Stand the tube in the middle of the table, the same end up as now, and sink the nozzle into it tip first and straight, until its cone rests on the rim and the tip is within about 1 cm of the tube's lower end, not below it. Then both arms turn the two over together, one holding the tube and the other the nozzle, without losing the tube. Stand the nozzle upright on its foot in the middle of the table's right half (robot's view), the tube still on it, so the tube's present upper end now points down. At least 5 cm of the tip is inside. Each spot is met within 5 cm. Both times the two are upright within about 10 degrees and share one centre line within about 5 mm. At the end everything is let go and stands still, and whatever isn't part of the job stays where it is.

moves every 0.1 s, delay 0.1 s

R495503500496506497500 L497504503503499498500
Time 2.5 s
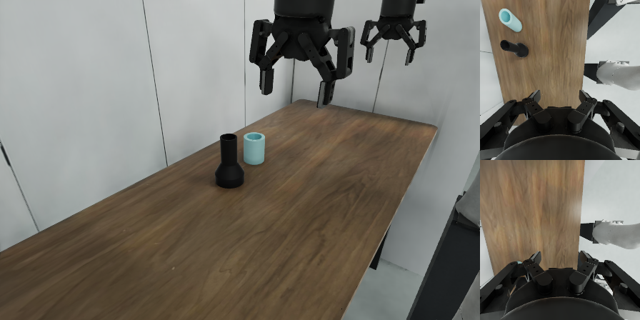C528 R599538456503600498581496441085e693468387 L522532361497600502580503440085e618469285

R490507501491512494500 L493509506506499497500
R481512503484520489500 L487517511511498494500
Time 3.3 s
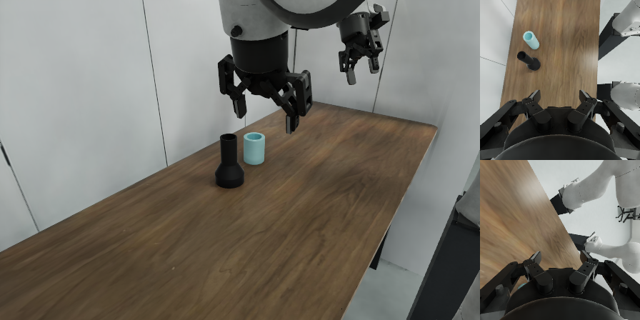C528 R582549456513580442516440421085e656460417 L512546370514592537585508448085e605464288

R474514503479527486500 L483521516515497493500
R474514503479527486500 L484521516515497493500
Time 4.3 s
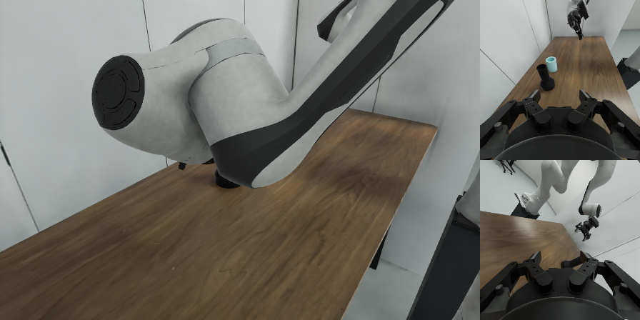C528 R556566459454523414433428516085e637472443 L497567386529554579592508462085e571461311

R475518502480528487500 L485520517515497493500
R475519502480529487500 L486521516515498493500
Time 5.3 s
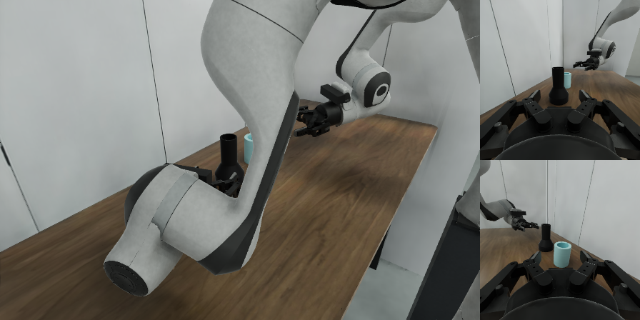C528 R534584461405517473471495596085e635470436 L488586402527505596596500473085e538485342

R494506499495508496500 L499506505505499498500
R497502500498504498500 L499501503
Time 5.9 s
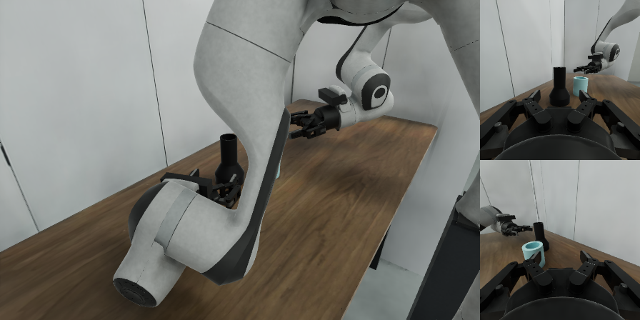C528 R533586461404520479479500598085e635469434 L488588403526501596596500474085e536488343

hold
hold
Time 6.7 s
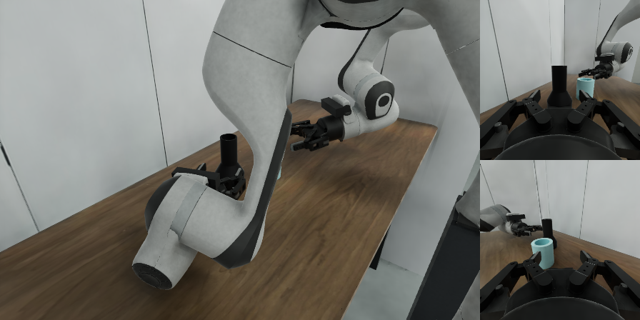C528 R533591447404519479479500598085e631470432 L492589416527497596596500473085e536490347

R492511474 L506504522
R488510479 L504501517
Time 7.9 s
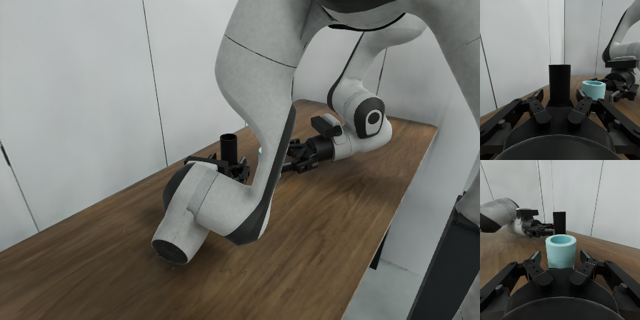C528 R522597434404518479479500598085e622475432 L495590428527497596596500473068e538491351

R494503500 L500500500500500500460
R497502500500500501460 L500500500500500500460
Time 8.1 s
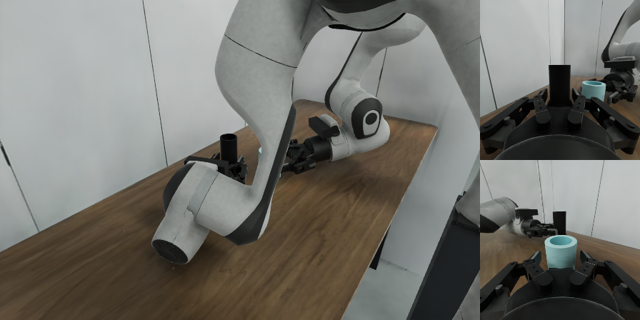C528 R520598433404518479479500598085e621475432 L495590428527496596596500473046e538491351

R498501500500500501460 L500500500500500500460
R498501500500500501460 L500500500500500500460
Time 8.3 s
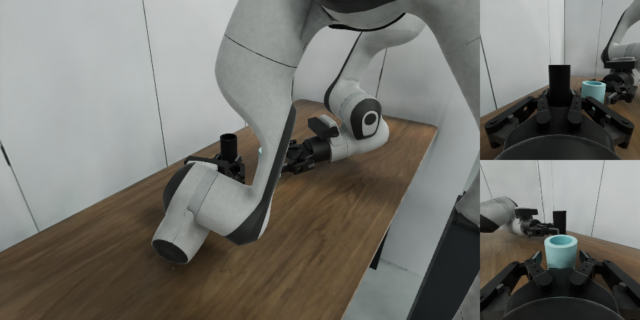C528 R520598433404518479479500598073e621476433 L495590428527496596596500473041e538491351

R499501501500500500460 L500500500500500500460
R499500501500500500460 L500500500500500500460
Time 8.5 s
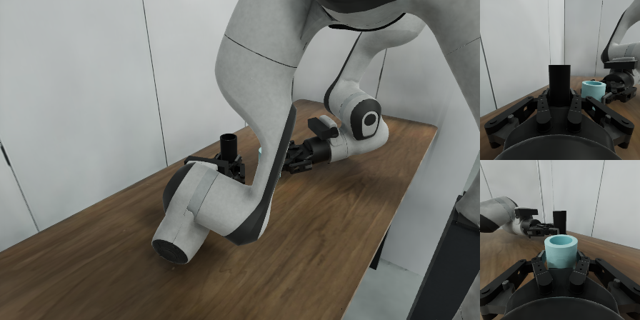C528 R520598433404518479479500598059e621476433 L495590428527496596596500473041e538491351

R499500500500500500460
R499500500500500500460
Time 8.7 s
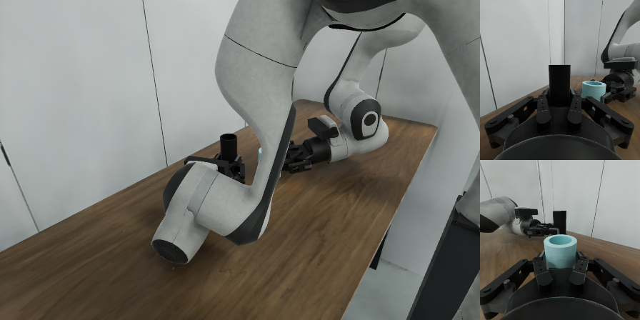C528 R520598433404518479479500598059e621476433 L495590428527496596596500473041e538491351

R500500500500500500460 L501490500
L501481500
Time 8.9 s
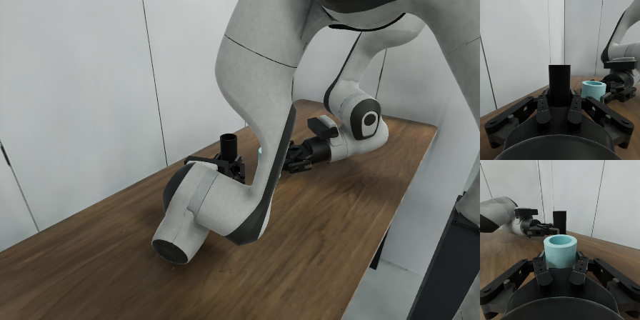C528 R520598433404518479479500598059e621476433 L495590428527496596596500473041e539490350

R500499500 L503474500497500494490
R500498500500499500490 L504476500494501487490
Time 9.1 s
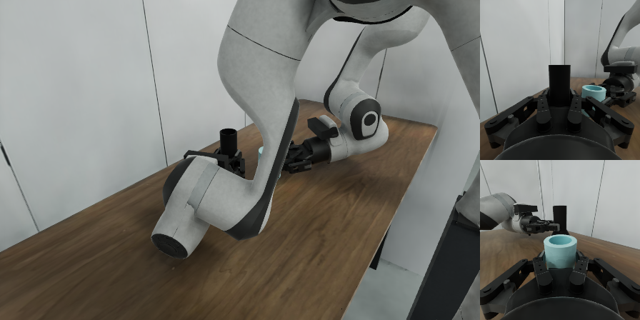C528 R520598433404518479479500598059e621476433 L495584429527496596596496473041e541487348

R501495499500498500490 L507478500492501479490
R503494499500497500490 L507479500490501473490
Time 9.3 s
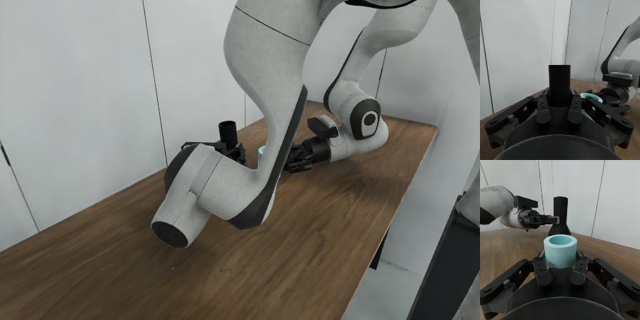C528 R520597433404518478478500598059e621476433 L496579429527498596594480473041e544483346

R504494499500497500490 L510479500487500465490
R506496497500497500490 L511479501485500459490
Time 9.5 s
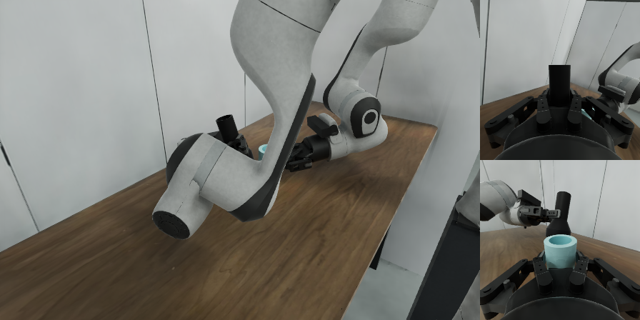C528 R520596433404518476476500597059e622475432 L497575429526499596586454476041e547479343

R506497496500496500490 L513481501485500457490
R506496496500496500490 L514482501485500457490
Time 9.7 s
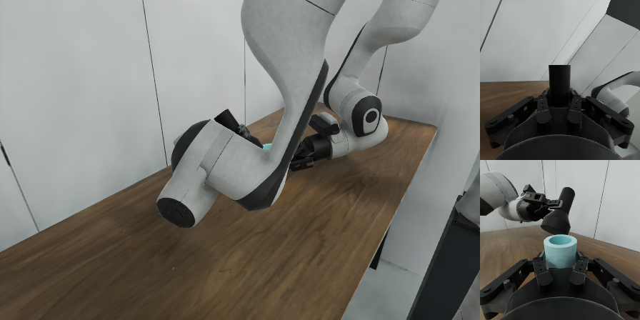C528 R521596432405518474474499596059e623475432 L500571429526501596566427483041e551475340

R506497498499497500490 L517484501485499457490
R506499497499497500490 L519485502484499457490
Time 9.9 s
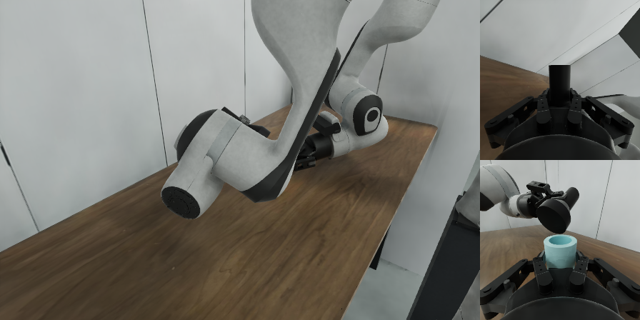C528 R522595431406518472472500596059e623474432 L503568430527503596538408493041e554472337

R507500496500497501490 L521488502484498457490
R506501497500497501490 L520490502484498457490
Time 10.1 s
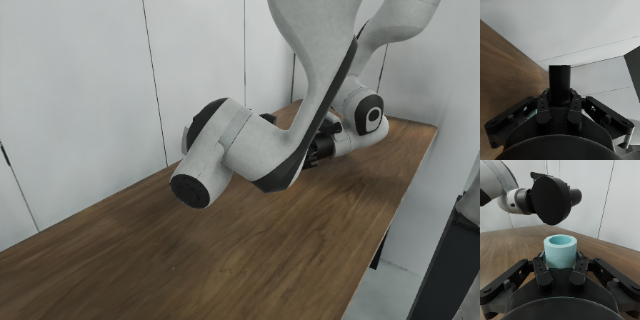C528 R523595431406518470470500595059e624474432 L507565430527506596506400504041e558469334

R506502496500497500490 L522493502485497457490
R505503496500497500490 L522495502485496458490
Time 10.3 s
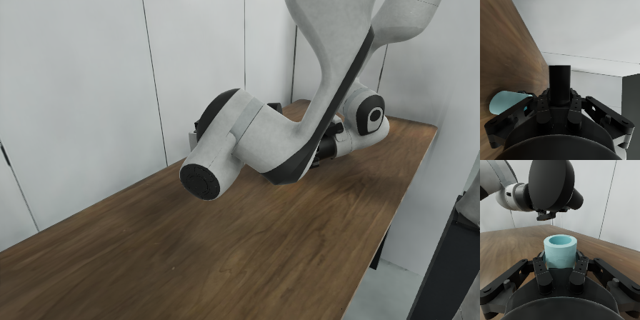C528 R524596430407518469468500595059e624474432 L511564430527507596481403513041e561468332

R504503498500497500490 L523498502484495458490
R504504499 L522499503484495457490
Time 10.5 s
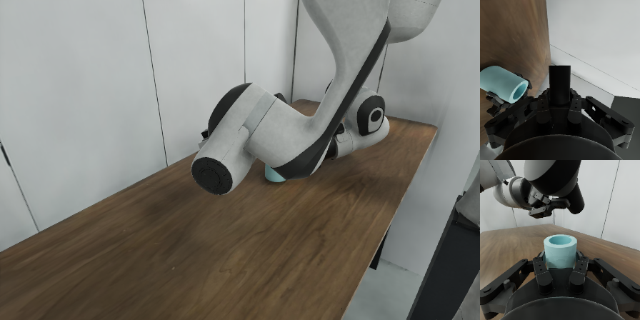C528 R525596429407518467466499594059e624474433 L515564431527510596451416522041e564466330

R502504500499498501490 L522501503485495457490
R501503498500497501490 L521505503485494457490
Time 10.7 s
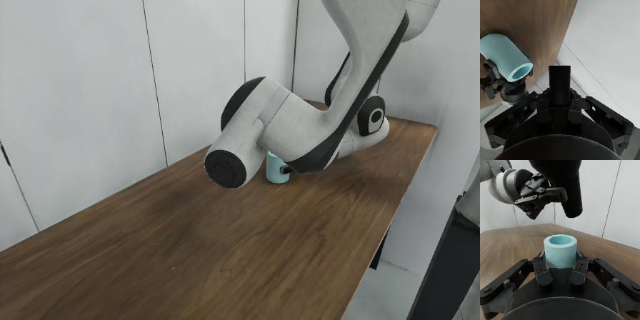C528 R526597429408518466465500594059e623475434 L521564432527512596421447529041e567464328

R501503499 L518507502487495464490
R501502501 L515506502489495471490
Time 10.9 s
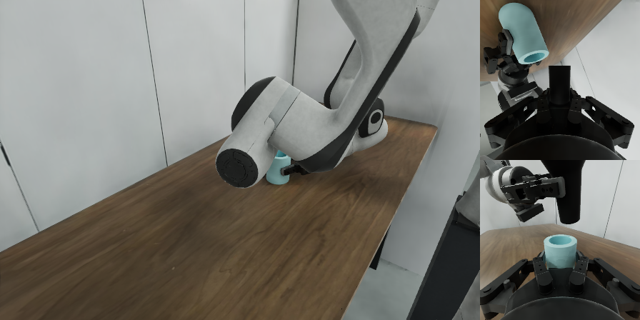C528 R526598429408518464463499593059e622475434 L525566432527514595408475530041e569464327

R501502500 L510507501493496478490
R501503500500499500490 L508508501495497484490
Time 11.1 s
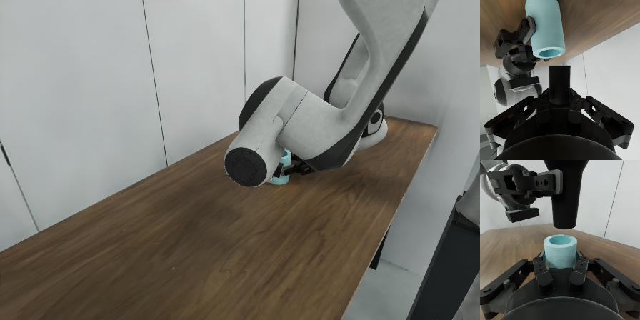C528 R526598429408518464463499593059e622476434 L528568432526516595404493527041e569464327

R501503500 L504507501497499492490
R501503500 L501506501
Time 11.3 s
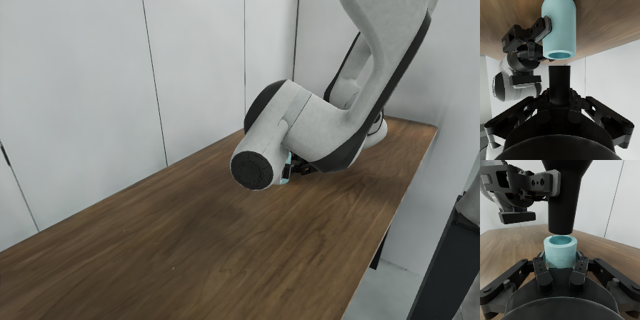C528 R526598429409517463463499593059e622476434 L529569432526516595404500527041e569464328

R501503500 L500503501
R501503500
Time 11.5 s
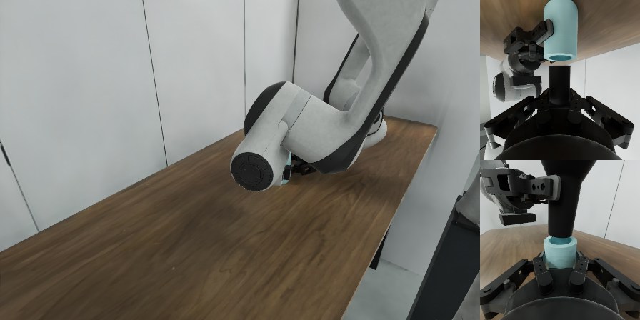C528 R526598429409517463463499593059e622476434 L529570432526516595404500527041e569464328

R501503500
R501503500
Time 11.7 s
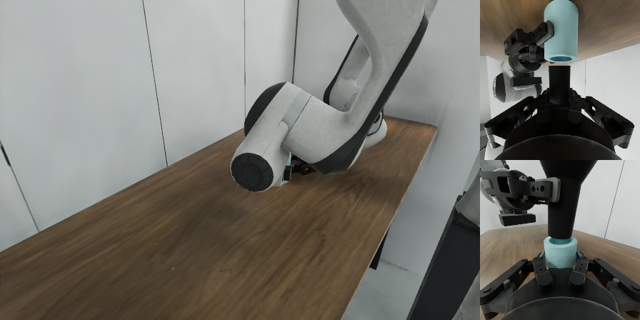C528 R526598429409517463463499593059e622476435 L529570432526516595404500527041e568464329

R501503500
R501503500
R501503500
R501503500
R501503500
R501503500
R501503500
R501503500
R501503500
R501503500 L498503498
R501503500 L497505496
R501503500 L497506497
R501503500 L499505499
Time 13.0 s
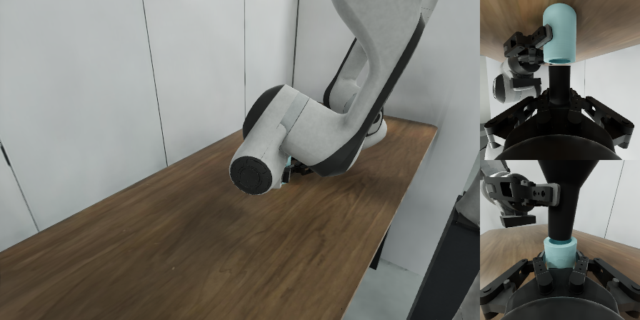C528 R526598429409517463463499593059e622476435 L528572432526516595404500526041e567464330

R501503500 L501504501
R501503500 L501504500
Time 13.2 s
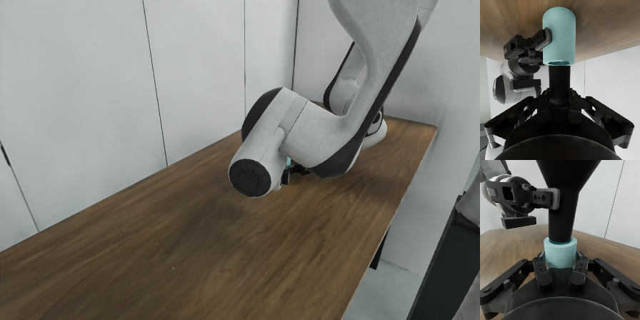C528 R526598429409517463463499593059e622476435 L528573432526516595404500527041e567465330

R501503500 L501503502
R501503500 L501501504
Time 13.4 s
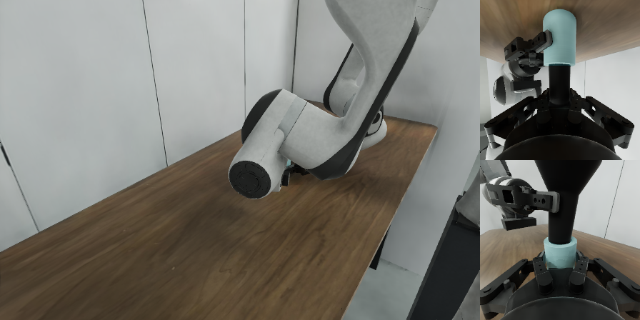C528 R526598429409517463463499593059e622476435 L528573432526516595404500527041e567465331

R501503500 L501502503501500500490
R501503500 L500502501502500500490
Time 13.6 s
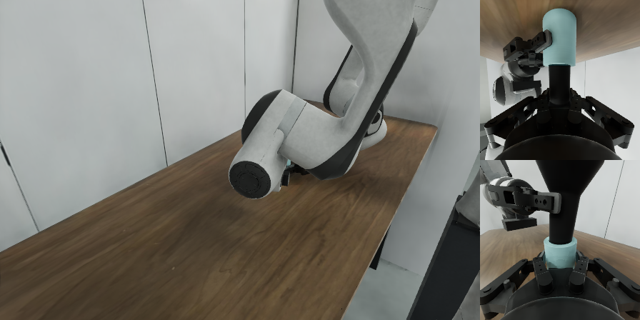C528 R526598429408517463463500593059e622476435 L528573432526516595404500527041e566465331

R501503499 L500503498505500499490
R501503499 L499503496507500499490
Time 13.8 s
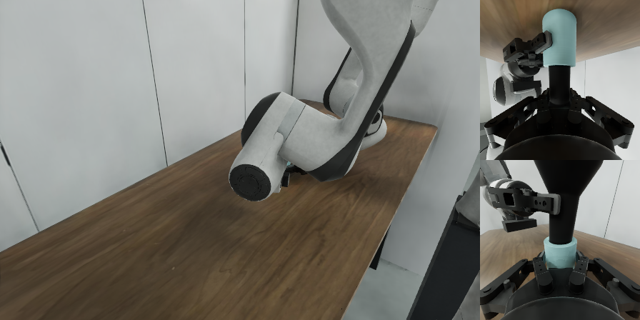C528 R526598429408517464463500593059e622476435 L528574432526514595404500527041e565466332

R501503498 L499504495508500498490
R501503499 L499505495507500498490
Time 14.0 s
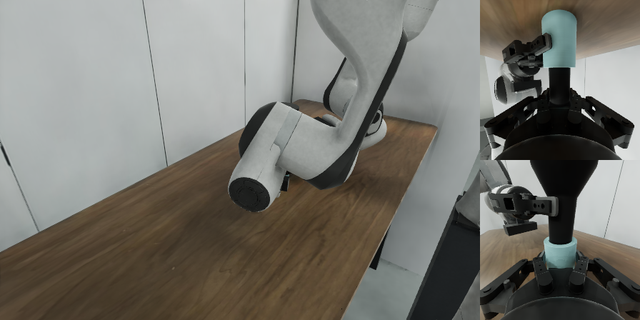C528 R526598429408517463463499593059e622476435 L528575431527507596404500527041e562468334

R501503499 L499504496505500499490
R501503499 L500502498
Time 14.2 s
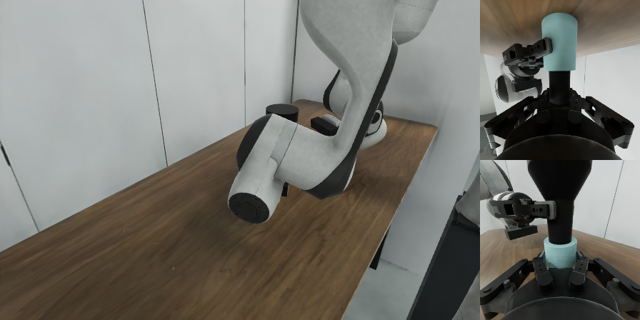C528 R526598429409517463463499593059e622476435 L528575431527503596404499527041e560469336

R501503499
R501503499
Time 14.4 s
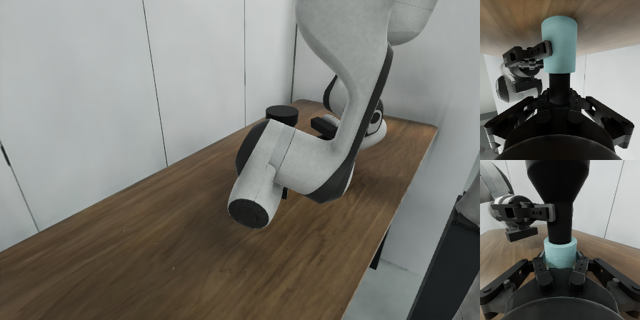C528 R526598429409517463463499593059e622476435 L528576430527502596404499527041e559469336

R501503499
R501503499
R501503499
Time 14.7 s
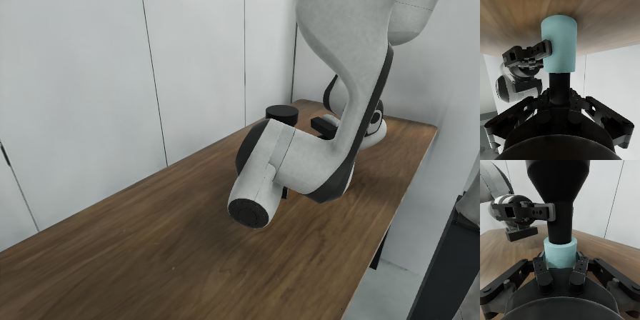C528 R526598429409517463463499593059e622476435 L528576430527502596404499527041e559469336

R501503499
R501502499
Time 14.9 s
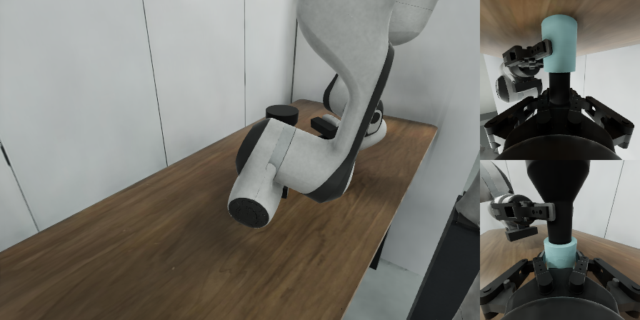C528 R526598429409517463463499593059e622476435 L528576430527502596404499527041e559469336

R501503499
R501503499
R501503499
R501503499
R501503499
R501503499 L500507500
R501503499 L500513500
R501503499 L500513500
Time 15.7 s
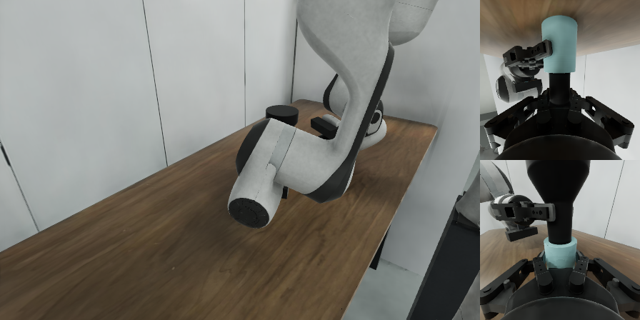C528 R526598429409517463462499593059e622476435 L528578430526503596404499527041e558470337

R501503500 L500511500
R501503500 L499508500
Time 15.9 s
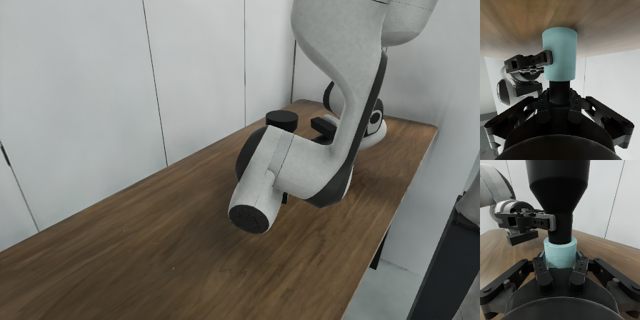C528 R526598429409517463462499593059e622476435 L528580430527503596404499527041e557471339

R501503500 L499509500
R501503500 L500508501
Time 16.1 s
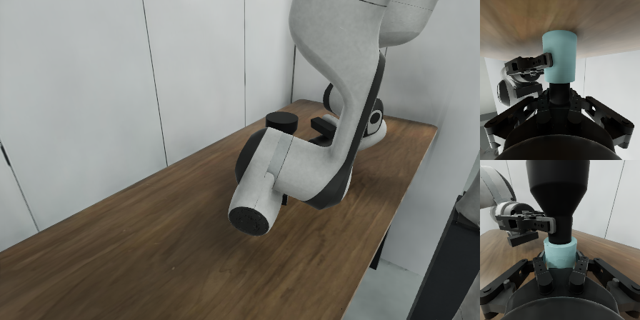C528 R526598429409517463462499593059e622476435 L528581430527503596404500527041e556472340

R501503500 L500506501
R501503500 L499507501
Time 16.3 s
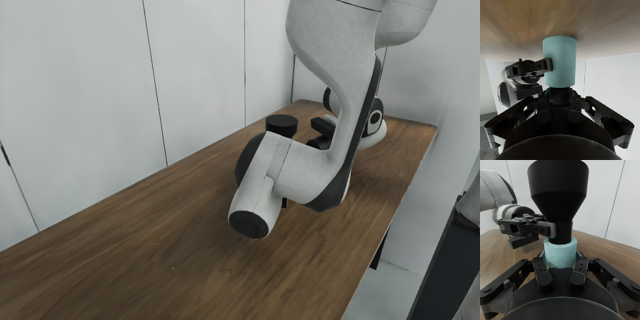C528 R526598429409517463462499593059e622476435 L528582430527503596404499527041e555473340

R501503500 L499506501
R501503500 L499505501499500501514
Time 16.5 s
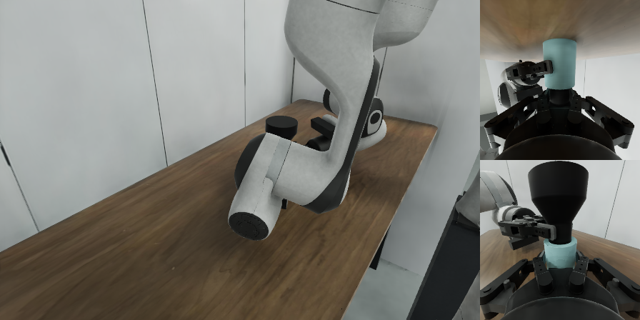C528 R526598429409517463462499593059e622476435 L528583430527503596404499527041e555473341

R501503500 L499502501499500501514
R501503500 L500502501499500501529
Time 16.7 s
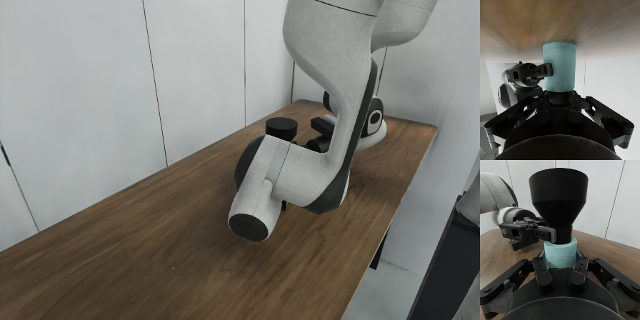C528 R526598429409517463462499593059e622476435 L528584430527504596404499527044e555473341

R501503500 L500502501499500500523
R501503500 L500502501499500500530
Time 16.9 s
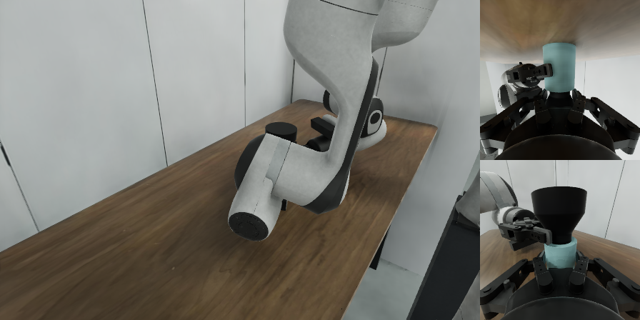C528 R526598429409517463462499593059e622476435 L528585430527505596404499527063e555473341

R501503500 L499501501499500500522
R501503500 L499500501500500500513
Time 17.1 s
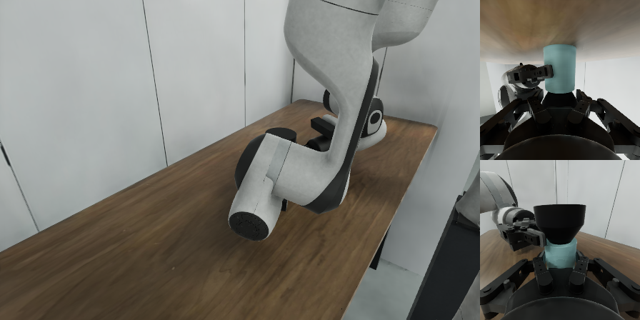C528 R526598429409517463462499593059e622476435 L528585430527505596404499527080e555473341

R501503500 L500500501500500500505
R501503500
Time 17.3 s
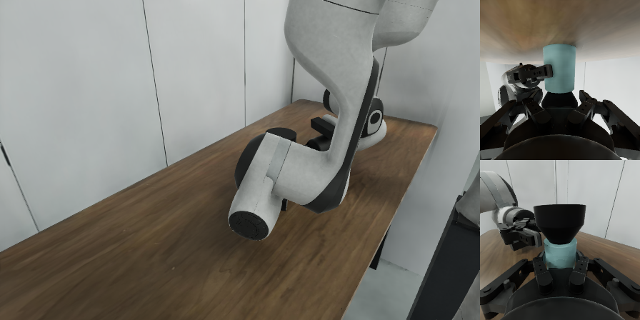C528 R526598429409517463462499593059e622476435 L528585430526505596404499527085e555473341

R501503500
R501503500
R501503500
R501503500
R501503500
R501503500
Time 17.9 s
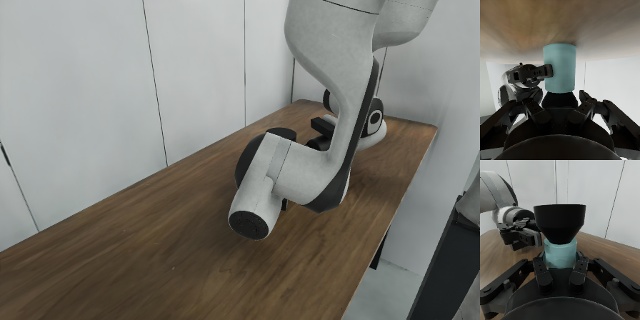C528 R526598429409517463462499593059e622476435 L528585430527505596404499527085e555473341

R501503500
R501503500
R501503500
R501503500
R500498500500498500490 L500495500502504499500
R500493500500496500490 L501490501504508497500
R500487500500493500490 L501483500507514494500
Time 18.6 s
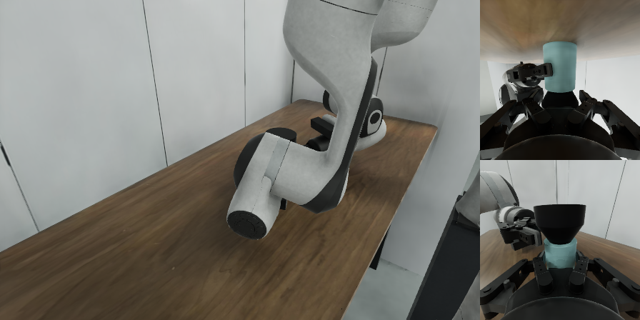C528 R526598428410517460460499591059e622476435 L529583431532502595405500532085e553474342

R499480501499492500490 L501479500509518493500
R500477500499492500490 L502477500510520493500
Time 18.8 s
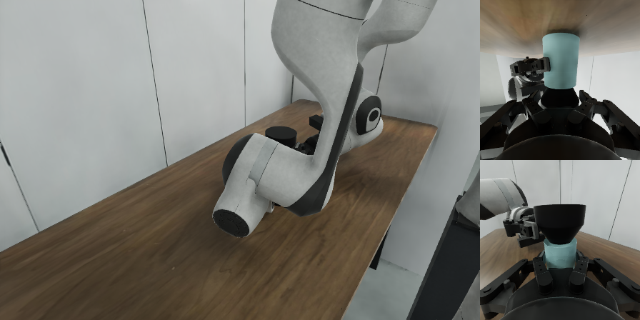C528 R526596428412517457456499590059e623475435 L529579431540496592408502540085e551476342

R500479500500492500490 L500478500510520494500
R501480499500491501490 L502478500510520493500
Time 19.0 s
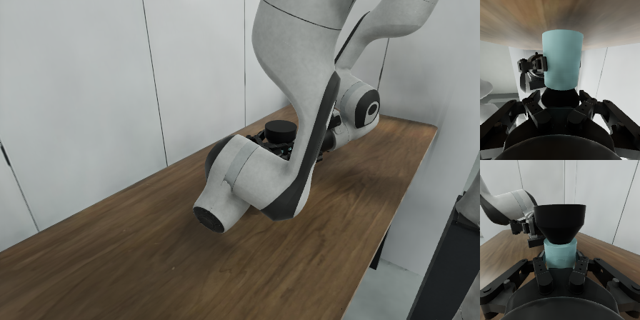C528 R526591428415518450449499586059e626473434 L529573431555485582417503556085e546481345

R500479501499491501490 L501478500509519493500
R500481501499493500490 L501482500508516494500
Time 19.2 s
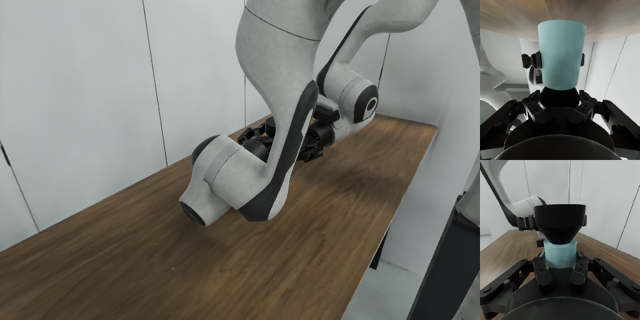C528 R526588428418517445444499583059e627472433 L530568431564476573425502567085e542485347

R501484500499494500490 L502484500507514495500
R500487498499495500490 L501489500505511497500
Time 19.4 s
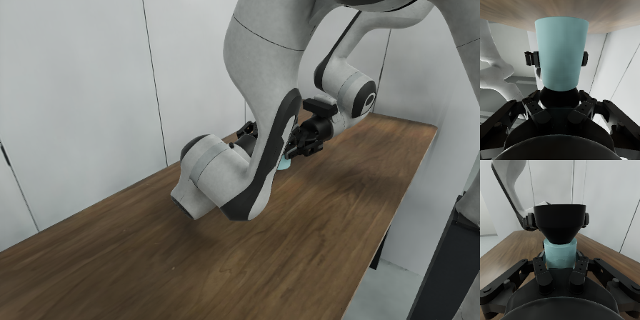C528 R526585428421518441440499580059e628472433 L530565431570469565432501574085e539488348

R500489500499496501490 L500492500503508498500
R500492501 L500495499501504499500
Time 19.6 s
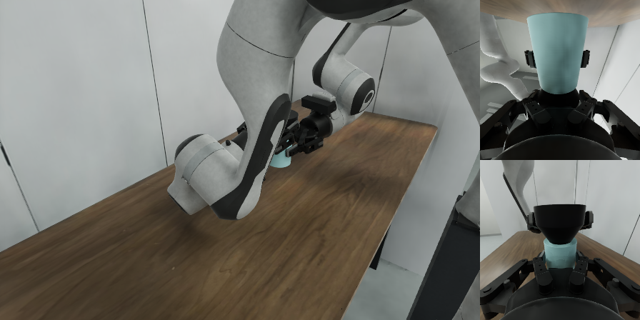C528 R526584428423517439438499578059e628472433 L530563432573467560437500577085e537490349

R500494500 L501498498
R500496499 L501501498
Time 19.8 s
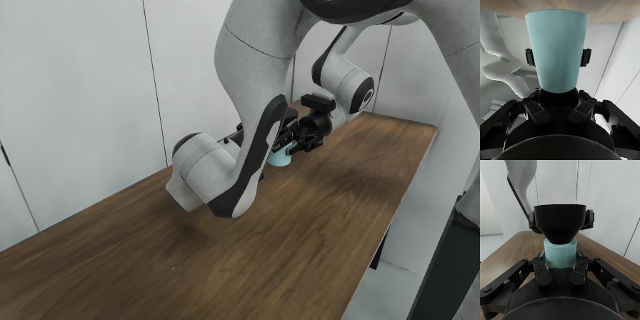C528 R526584428423517439438499578059e629472433 L530562432573466559437500578085e537491349

R500496499
R500496499
